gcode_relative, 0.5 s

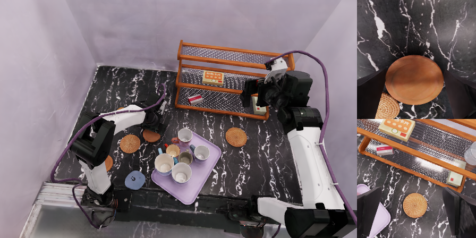R 379 -244 323, 84 29 -46, 32 -95 0, 90. L 337 156 27, 34 -7 -94, -26 -96 -2, 87. Camera -93 7 893, 50 3 -86, 9 -100 1

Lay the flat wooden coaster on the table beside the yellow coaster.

T2 G91 G1 X0.0 Y-0.1 Z-0.1 A0.1 B0.0 C0.2 S76.8
